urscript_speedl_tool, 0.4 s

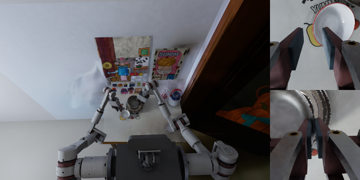R 35 1179 619, -16 98 9, 87 18 -46, 5. L -149 1203 568, 20 98 -6, 94 -21 -27, 25. Camera 1287, -1 84 55, 100 1 0

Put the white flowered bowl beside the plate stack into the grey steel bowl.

speedl(in_tool([0.011, 0.006, 0.039, -0.01, -0.01, 0.02]), a=5) # right
rq_move(255) # right
speedl(in_tool([-0.002, 0.002, 0.041, -0.02, 0.01, -0.02]), a=5) # left
rq_move(167) # left
